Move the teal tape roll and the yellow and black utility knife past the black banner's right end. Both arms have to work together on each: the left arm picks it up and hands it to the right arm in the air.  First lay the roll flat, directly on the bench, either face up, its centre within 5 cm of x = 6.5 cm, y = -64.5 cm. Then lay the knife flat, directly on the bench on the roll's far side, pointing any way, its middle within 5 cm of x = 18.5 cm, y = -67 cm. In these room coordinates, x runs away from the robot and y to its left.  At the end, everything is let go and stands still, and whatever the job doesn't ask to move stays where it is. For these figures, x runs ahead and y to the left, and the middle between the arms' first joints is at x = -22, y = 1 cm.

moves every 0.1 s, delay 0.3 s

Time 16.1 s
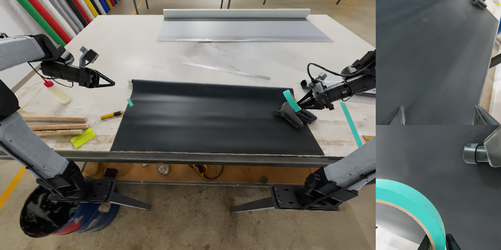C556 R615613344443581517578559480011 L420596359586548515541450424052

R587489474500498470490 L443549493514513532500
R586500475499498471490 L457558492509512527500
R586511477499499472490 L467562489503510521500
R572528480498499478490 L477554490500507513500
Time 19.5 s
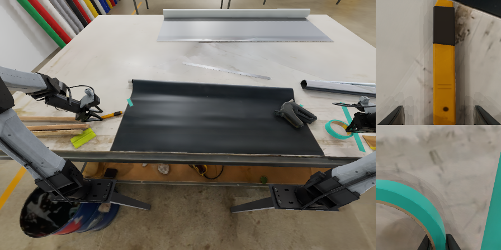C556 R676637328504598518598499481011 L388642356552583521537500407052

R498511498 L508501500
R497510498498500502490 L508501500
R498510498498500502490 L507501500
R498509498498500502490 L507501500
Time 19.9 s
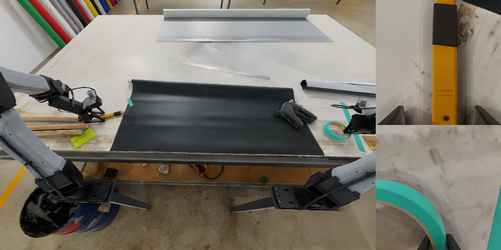C556 R676639328504598518598499481011 L388644356553582521538500407052

R498508498 L506501499
R499505499 L503501499
R499502499 L501502499
hold
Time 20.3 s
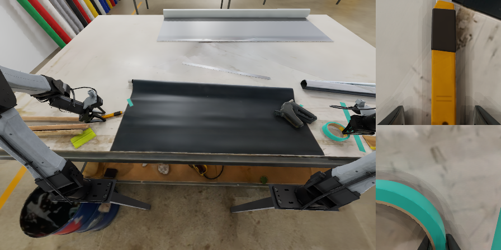C556 R676640328503598517598500481011 L390644356553582520537499407052

hold
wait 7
R501500500500500500540 L500501499500501501460
R501500500500500500540 L500501499500501501460
R501500500500500500529 L500501498499500500469
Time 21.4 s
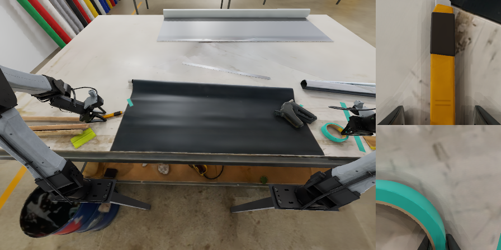C556 R675641328502599516598501481011 L390644356554582520537498407052

R501500500500500500505 L499501497499500500483
L499501497499500500484
L499501498499500500484
L499501498499500500484
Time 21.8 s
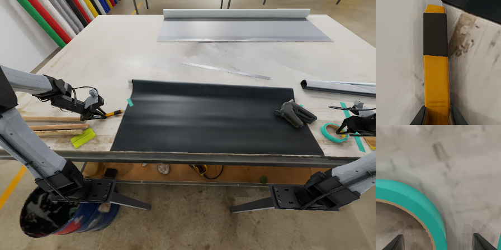C556 R675641328502599516598501481053 L390644357554582521537500407017

L499501498
R501490500 L499490498
R501481501 L499479498
R502463502 L497459503
R506446505502500497500 L494439512508499503490
R503427508504501497500 L501417525517498505490
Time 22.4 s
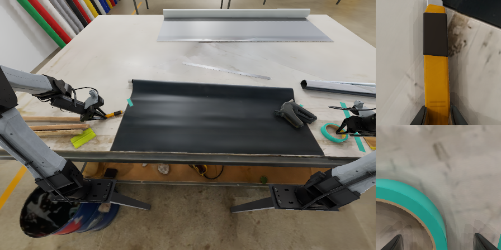C556 R675641327501599516598502481053 L391644354555582517537495407017

R498414510505502496500 L510400532524496505490
R479414515507505498505 L534406534526494505490
R461422519508508500505 L552419534525493503490
R438444523507509504500 L569441531522491500490
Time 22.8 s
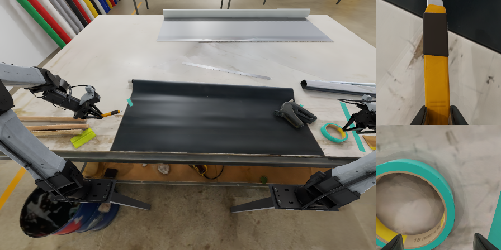C556 R673626326495599510598507480053 L393629352553584514537492407017

R427460525507511506500 L576461523517489498490
R419473522506512509500 L577474518513487497490
R413483516504514512500 L575476518512486497490
R412487514503515513500 L573475518514485497490
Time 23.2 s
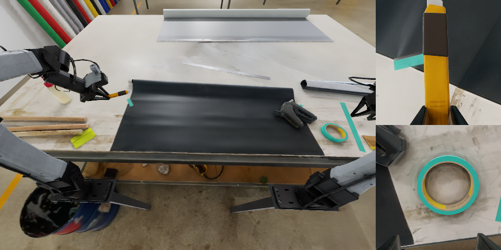C556 R661609330494599514597509477057 L411613362548581533537516408017

R412487513503515513500 L572473519515485497490
R413487514503516513505 L572475512515485497490
R414487515504516513500 L571481508515485498490
R414488513503517514500 L569488499515485498490
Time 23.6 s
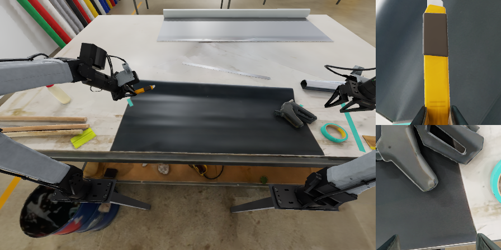C556 R634605335485598516593519470057 L440612367544577546540529413017

R414488512502517514500 L567490493516484498490
R415488510501517515500 L564489485517484498490
R416488509500517515500 L562491480517484498490
R417488508499518515500 L556489481517485497490
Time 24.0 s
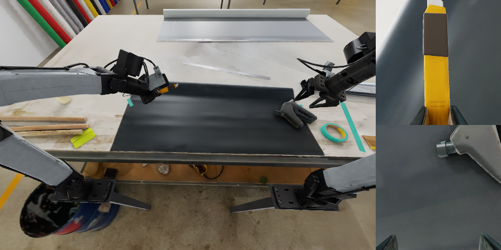C556 R606603341477595521588529463062 L468612365540570559544541420017

R417488508499517515500 L553482485516486495490
R418490507498517515500 L546471494514488492490
R420492508497517514500 L542464499512490489490
R421494510496517513500 L527462506510492488490
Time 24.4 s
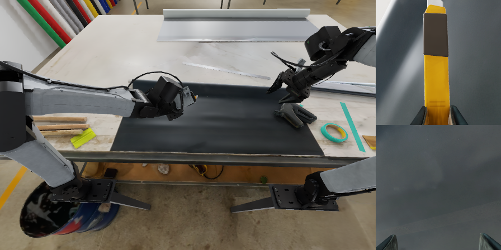C556 R578601347468591526580541456062 L489621353531566568545553428017

R422491514497517512500 L515465509507494489490
R428487516499516510500 L509467511506496490490
R434486516500514508500 L510467510505497490490
R447487514501512505500 L511467510505498490490
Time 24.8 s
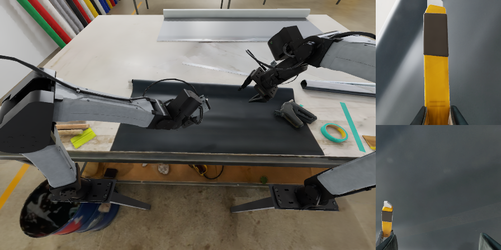C556 R550601349458587528570550449062 L499621349527561575549559435017

R457487512501509504500 L512467509504498490490
R475487509502508502500 L510472508504499491490
R487488507503506502500 L506480505503499494490
R495489504503504501500 L501488502501499497490
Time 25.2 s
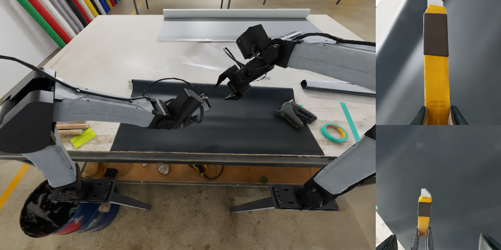C556 R529600353455584530562553442062 L500619350526559577551559437017

R495489504503503501500 L500490501
R495489503503502501500 L500491501
R495489503503502501500 L499493500
R496491502 L499494500
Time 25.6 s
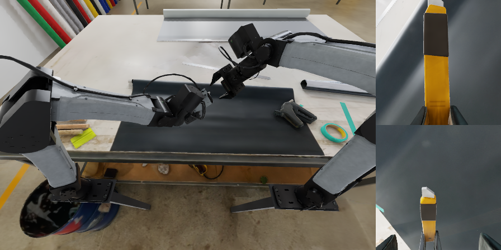C556 R525600354456584531559553439062 L502615351529555578555558439017

R497494501 L500494500
R499497501 L500496500
hold
hold
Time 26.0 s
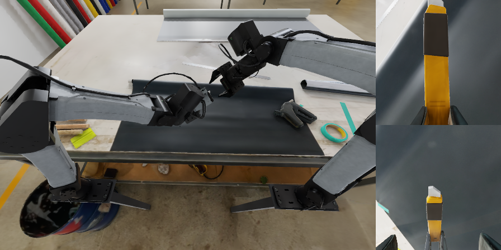C556 R524598355456583533557555439062 L502614351529555578555557440017

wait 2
R493508502
R486515505
R482522506
R484526507
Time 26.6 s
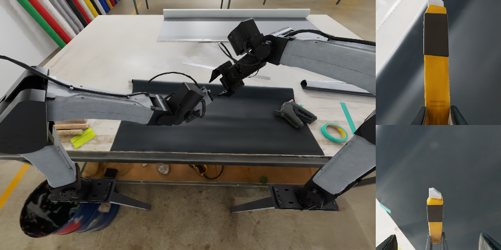C556 R524597355456583534557556440062 L502613351529555579556557440017

R488523507
R491520506
R494516505
R496514503
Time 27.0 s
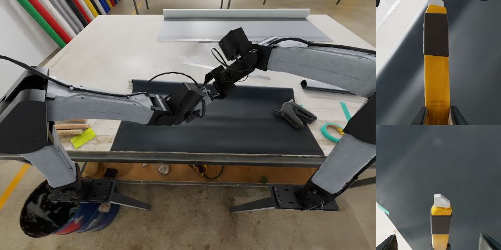C556 R518604358455583534557556440062 L502613351529555579556557440017

R498511501
R499507500
R500505500
R501505500
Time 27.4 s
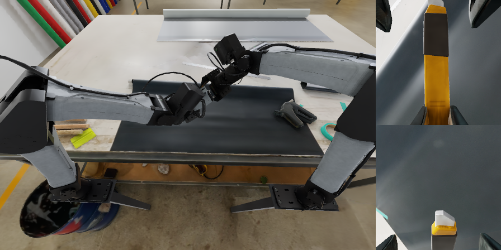C556 R516607359455583534557556440062 L502613351529555579556557440017

R501505500
R501505500
R501505500
R501504499
R501504499
R501503499
R501503499
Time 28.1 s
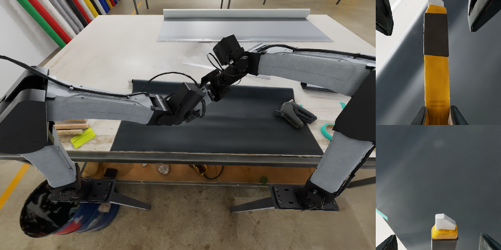C556 R516608359455583534557556440062 L502613351529555579556557440017

R501503499
R501503499
R501503499
R501503499
R501503499
R501502499
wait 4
R500499500500500500460
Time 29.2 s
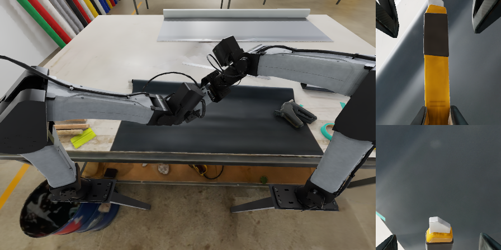C556 R516609359456583534557555439062 L502613351529555579556557440017

R500499500500500500460
R500499500500500500460
R500499500500500500477
R500499500501500500484
R500499500501500500484
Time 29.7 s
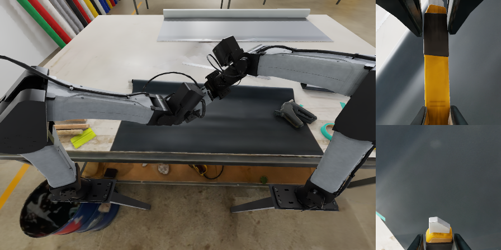C556 R516609359456583534557555439020 L502613352529555579556557440017

R500499500500500500484
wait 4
L500500499500501500534
L500500499500501500534
L500500500500500500524
hold
hold
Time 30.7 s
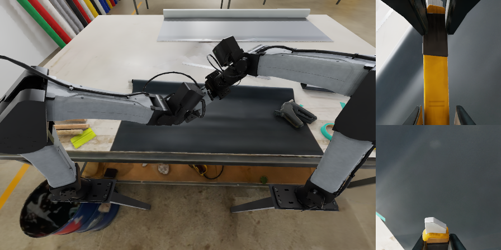C556 R516609359456583534557555439017 L502613351529555578556557440037

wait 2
R507497505 L494495491
R515494511 L490491482
R529491519 L482485471
R541486527 L479484462
R556483531501502503490 L476485458
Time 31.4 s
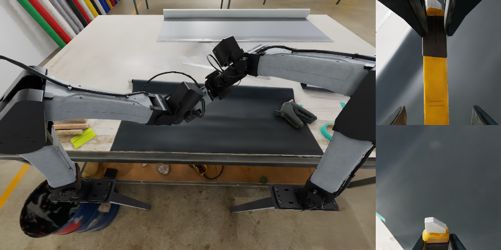C556 R516609359457584534558554439017 L502612351530555578555557439050

R564481528500504505490 L475486459
R571483518497511506490 L477489465501497500500
R575483508496516508490 L480492471501496500500
R576486496494520509490 L485500483500496501500
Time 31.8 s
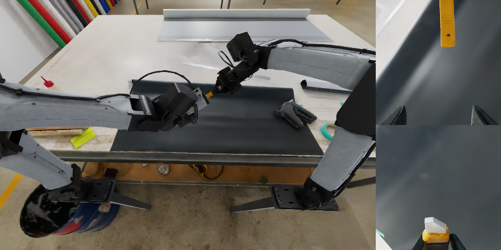C556 R532610367460586533555551434017 L496604338532555577554557438050

R577491489492522510490 L490506493500496501500
R577497485490524510490 L493510499500496502500
R576500484490525510490 L494512499500497503500
R575500485490526510490 L495511499500498503500
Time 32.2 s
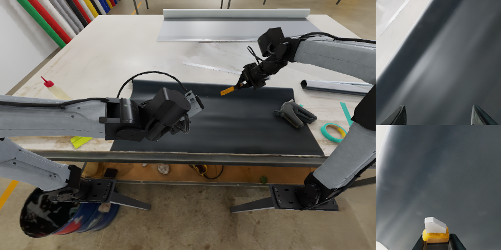C556 R558609372464586535538548421017 L492598330533553578555556438050

R574499485491526510490 L495512498500498503500
R574499486491526510490 L496510498500498503500
R574500486491525509490 L498507499
R575500487492525509490 L500505500
